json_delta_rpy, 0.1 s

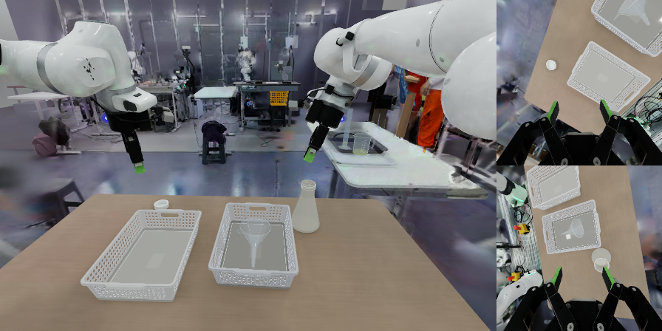R 591 -245 260, -19 39 -90, 94 -18 -28, 88. L 531 235 267, 17 1 -99, -84 -52 -15, 88. Camera -93 -94 532, 92 3 -39, 3 -100 -1

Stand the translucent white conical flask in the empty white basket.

{"right": {"position": {"x": 3.3, "y": -10.8, "z": -2.6}, "rotation": {"roll": -1.0, "pitch": -3.0, "yaw": -1.1}}}
